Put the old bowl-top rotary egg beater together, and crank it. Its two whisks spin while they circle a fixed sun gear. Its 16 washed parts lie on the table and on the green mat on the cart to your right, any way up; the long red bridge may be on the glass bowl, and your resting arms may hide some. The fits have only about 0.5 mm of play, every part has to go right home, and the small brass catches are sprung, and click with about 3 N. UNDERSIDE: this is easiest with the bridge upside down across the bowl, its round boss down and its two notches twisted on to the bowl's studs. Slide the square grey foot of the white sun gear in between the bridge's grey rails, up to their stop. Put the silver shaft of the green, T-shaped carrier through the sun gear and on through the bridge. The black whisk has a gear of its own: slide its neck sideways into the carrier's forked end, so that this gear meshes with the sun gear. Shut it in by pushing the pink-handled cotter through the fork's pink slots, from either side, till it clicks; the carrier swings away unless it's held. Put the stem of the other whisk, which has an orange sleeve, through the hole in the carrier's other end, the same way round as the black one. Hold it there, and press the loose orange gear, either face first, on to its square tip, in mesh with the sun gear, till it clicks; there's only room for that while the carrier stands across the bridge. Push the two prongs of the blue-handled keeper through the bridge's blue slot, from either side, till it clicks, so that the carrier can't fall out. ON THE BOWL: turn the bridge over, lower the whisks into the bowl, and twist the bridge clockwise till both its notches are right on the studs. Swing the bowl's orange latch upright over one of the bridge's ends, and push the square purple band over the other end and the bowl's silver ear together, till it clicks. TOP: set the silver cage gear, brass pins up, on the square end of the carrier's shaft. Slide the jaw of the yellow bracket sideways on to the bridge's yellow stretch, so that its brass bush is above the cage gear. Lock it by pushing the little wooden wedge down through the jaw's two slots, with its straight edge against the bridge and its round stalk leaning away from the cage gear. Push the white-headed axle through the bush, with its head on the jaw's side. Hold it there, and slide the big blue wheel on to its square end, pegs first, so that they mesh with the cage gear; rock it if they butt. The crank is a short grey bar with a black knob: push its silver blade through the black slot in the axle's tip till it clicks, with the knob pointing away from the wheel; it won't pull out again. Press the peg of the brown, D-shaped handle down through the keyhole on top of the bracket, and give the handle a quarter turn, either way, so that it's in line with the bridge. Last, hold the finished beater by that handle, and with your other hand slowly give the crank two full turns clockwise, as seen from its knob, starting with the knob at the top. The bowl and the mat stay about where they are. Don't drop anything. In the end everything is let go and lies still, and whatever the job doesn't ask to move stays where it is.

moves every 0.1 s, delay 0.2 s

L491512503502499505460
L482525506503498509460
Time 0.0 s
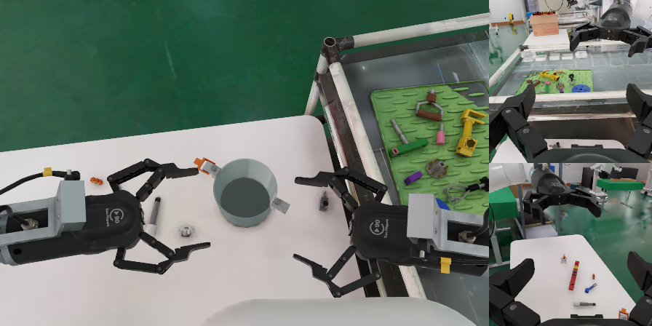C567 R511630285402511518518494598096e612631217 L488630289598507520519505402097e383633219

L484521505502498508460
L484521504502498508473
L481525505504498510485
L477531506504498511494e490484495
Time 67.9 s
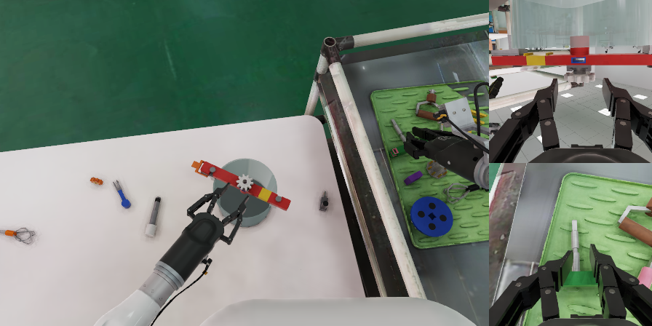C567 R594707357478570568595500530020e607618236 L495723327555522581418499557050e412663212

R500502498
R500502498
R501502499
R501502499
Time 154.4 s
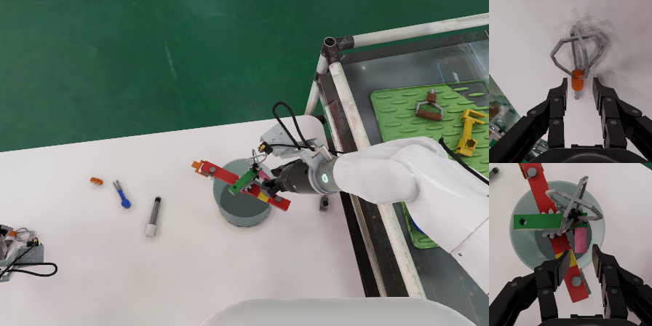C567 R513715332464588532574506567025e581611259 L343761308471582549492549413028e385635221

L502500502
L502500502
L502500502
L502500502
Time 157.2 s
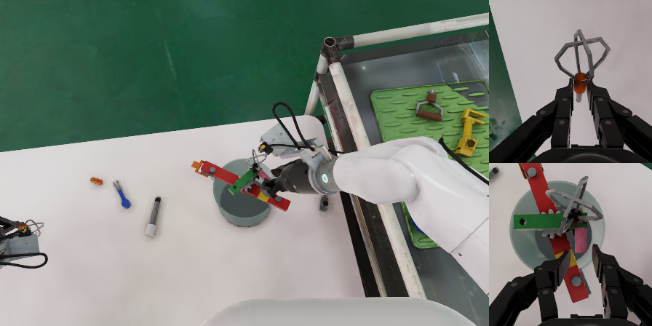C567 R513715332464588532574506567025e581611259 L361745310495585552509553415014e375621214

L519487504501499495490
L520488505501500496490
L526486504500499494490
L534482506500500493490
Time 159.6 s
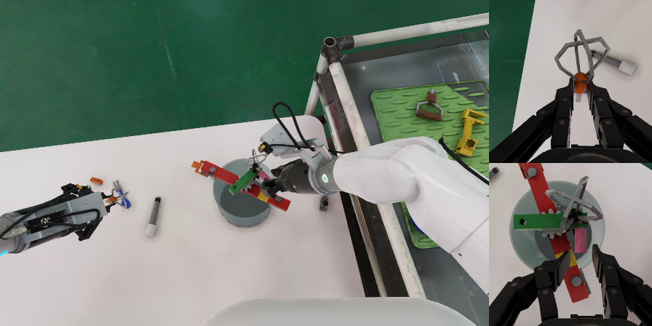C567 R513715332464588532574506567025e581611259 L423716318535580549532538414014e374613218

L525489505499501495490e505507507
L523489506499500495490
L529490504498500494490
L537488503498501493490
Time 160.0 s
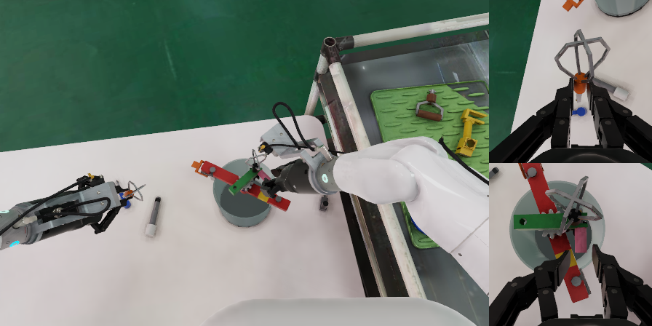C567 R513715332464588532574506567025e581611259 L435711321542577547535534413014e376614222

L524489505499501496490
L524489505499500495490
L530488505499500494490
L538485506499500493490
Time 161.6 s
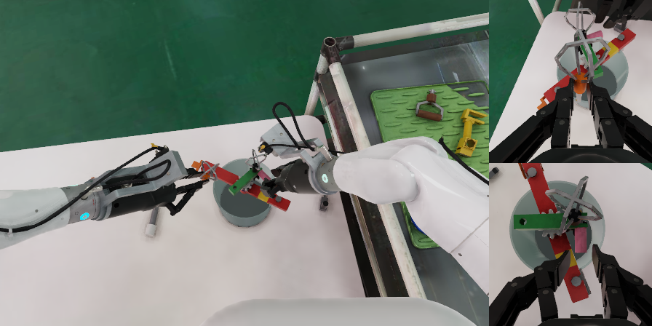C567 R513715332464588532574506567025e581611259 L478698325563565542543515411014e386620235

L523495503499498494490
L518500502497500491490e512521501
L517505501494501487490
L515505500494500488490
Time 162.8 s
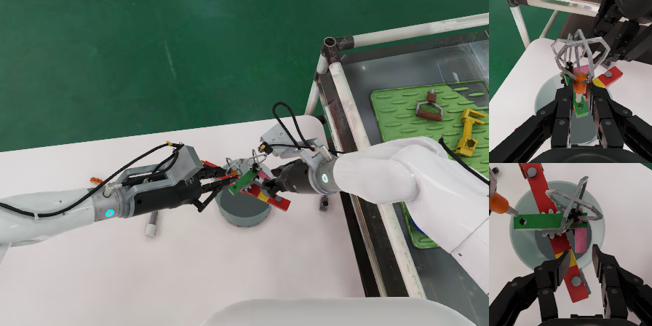C567 R513715332464588532574506567025e581611259 L492702327576553539546499411014e396634237

L502502499
hold
hold
hold
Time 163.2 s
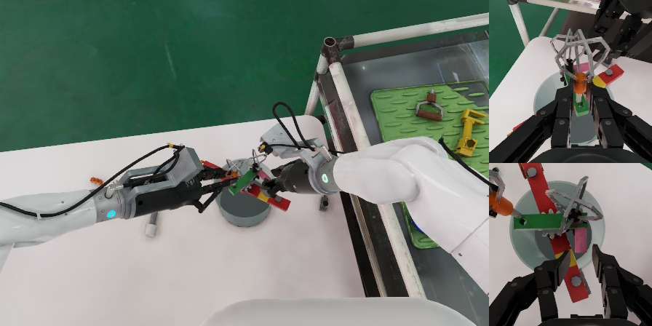C567 R513715332464588532574506567025e581611259 L492703327576552539547498412014e397635237

L501502498500500498490
L501503497499500497490
L501506497
L501505499
L501505499
L501505500
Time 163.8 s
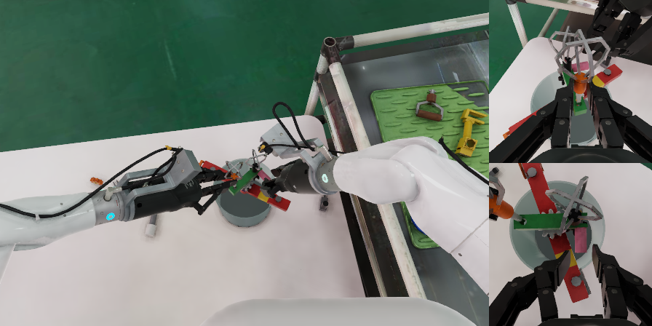C567 R513715332464588532574506567025e581611259 L492705327577551539546497411014e398636237

L501503500
L501503500
L501505500
L501507500
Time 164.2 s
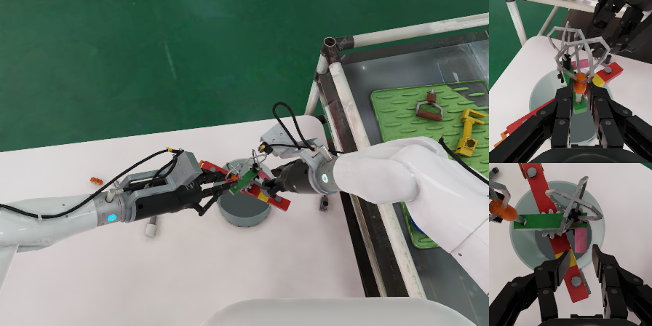C567 R513715332464588532574506567025e581611259 L492706327577551539546497411014e399637237

L501506499
L501505499
L501506500
L501506500
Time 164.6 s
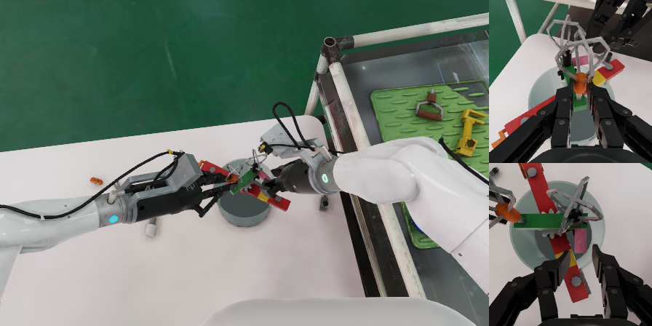C567 R513715332464588532574506567025e581611259 L492709327577551539546497412014e400638237

L501505500
L501506500
L501505499
L501506499
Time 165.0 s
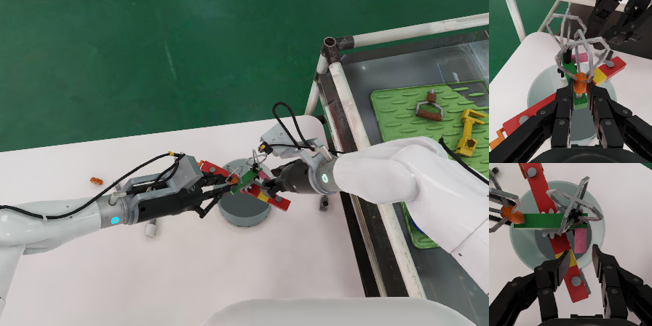C567 R513715332464588532574506567025e581611259 L492711327577551539546497411014e401639237

L500508499
L500500500
L500500500
L500499502
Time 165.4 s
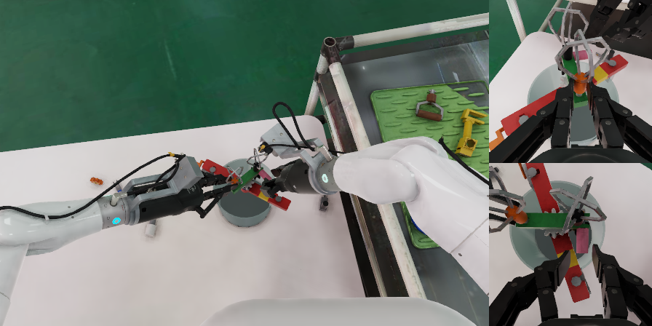C567 R513715332464588532574506567025e581611259 L492712327577551538547496412014e402640238

L499500503
L501498502
L500498502
L500497502
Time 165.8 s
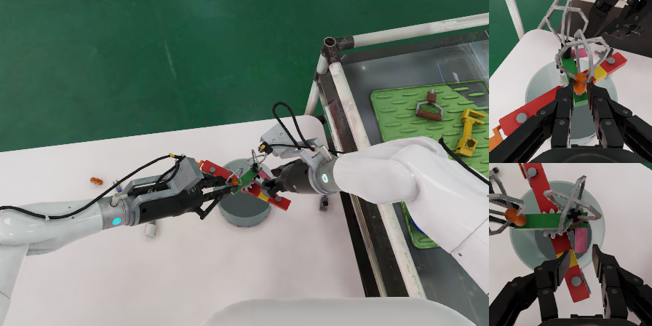C567 R513715332464588532574506567025e581611259 L492713327577551538547496412014e402640238

L500497502
L500498502
hold
hold
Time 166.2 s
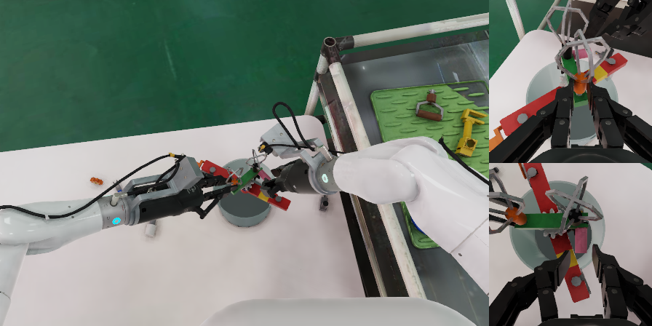C567 R513715332464588532574506567025e581611259 L492713327577551538546496412014e402640238

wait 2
L501498500
L500497500
L499498500
L497500501
L498501500
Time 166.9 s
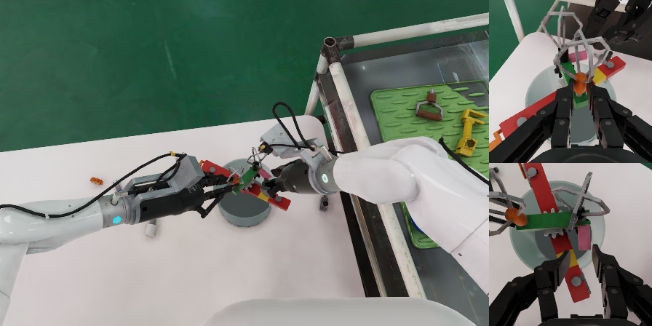C567 R513715332464588532574506567025e581611259 L493711327577550538546496411014e402640238

hold
L499502500
L499502500
L499502499
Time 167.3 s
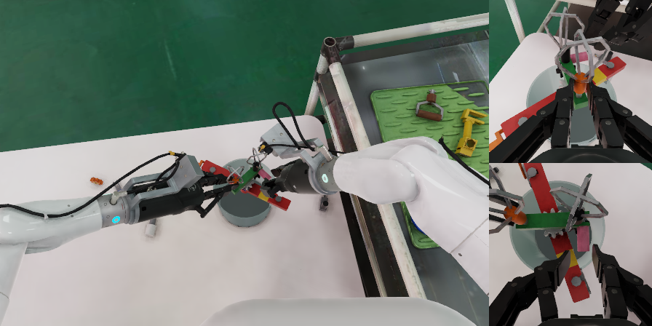C567 R513715332464588532574506567025e581611259 L493711327577550538546496411014e402640238

hold
hold
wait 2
L499500499501502500490
L499500498502504500490
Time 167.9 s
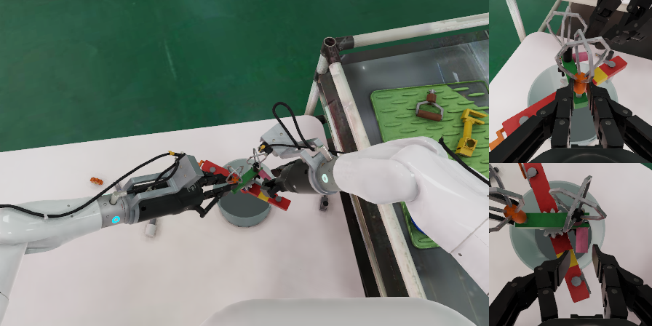C567 R513715332464588532574506567025e581611259 L492711327577551539547497412014e402640238

L501500500501503499490
L502502501
L502504500
L502504501
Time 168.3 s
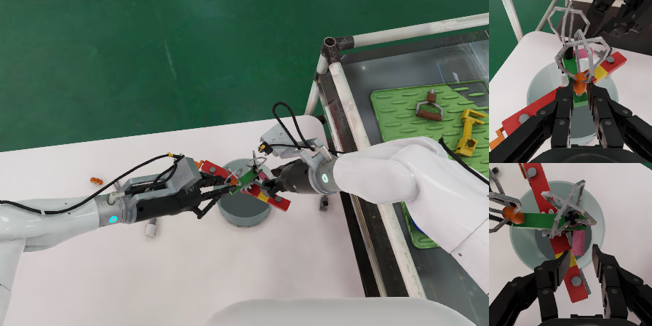C567 R513715332464588532574506567025e581611259 L491713327578550537544497410014e404640240

L502504500
L502504500
L502502500
hold
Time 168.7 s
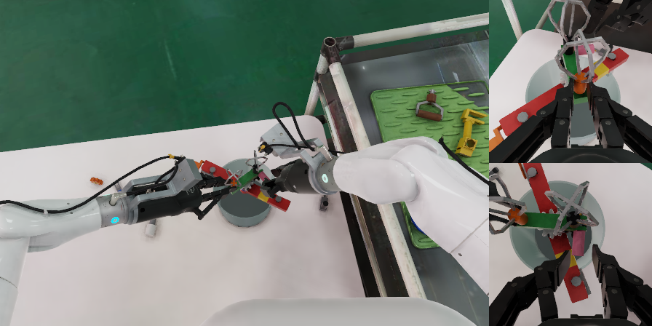C567 R513715332464588532574506567025e581611259 L491715327578550537544498410014e406641240

hold
hold
L501499498501496500490
L502499498501492500490
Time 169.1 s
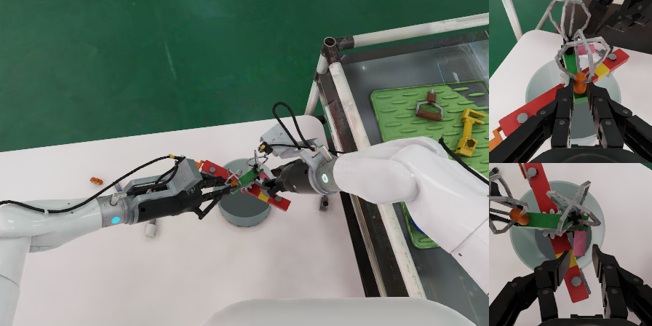C567 R513715332464588532574506567025e581611259 L492715327579550537544498410014e406641240

L501502494501490500490
L499503496500490501490
L500503495500490501490
L501502498501490501490
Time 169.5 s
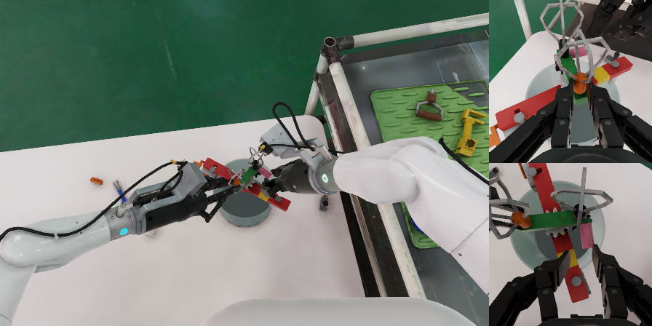C567 R513715332464588532574506567025e581611259 L494714326573549547555497417014e399644231

L500503497501495501490
L498502498
L497502500
L498502500
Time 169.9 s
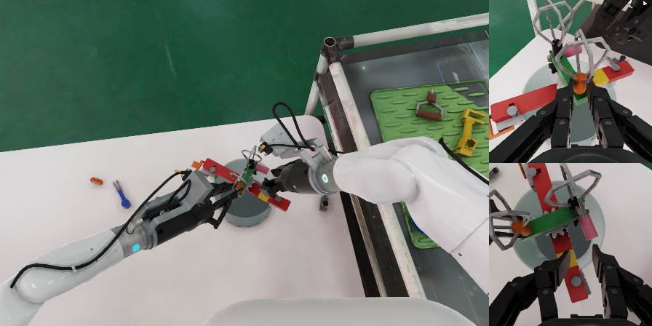C567 R513715332464588532574506567025e581611259 L495714325569549553562497421014e395643227

L498502500
L499502500
hold
hold
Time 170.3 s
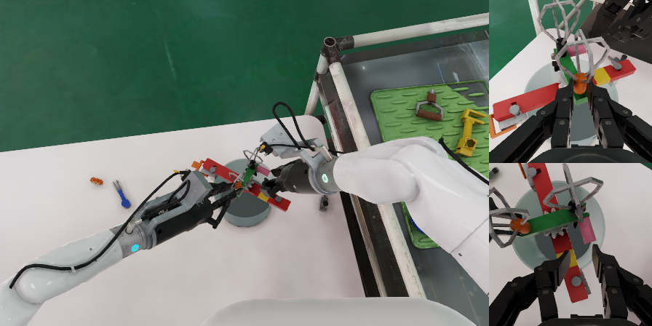C567 R513715332464588532574506567025e581611259 L494715326569549553562498422014e395643226

hold
hold
L500500499500500500514
L500500499500500500512
L500500500500500500510
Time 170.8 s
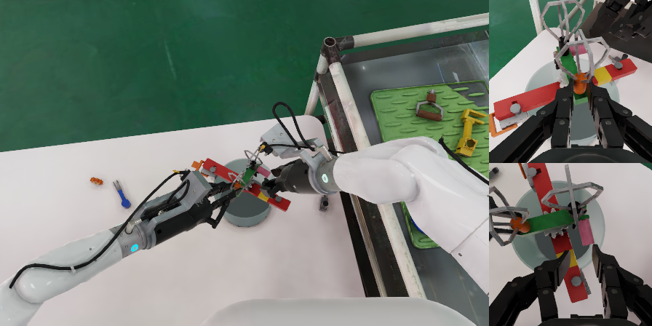C567 R513715332464588532574506567025e581611259 L494715326569549553562498422015e395643226

hold
hold
hold
hold
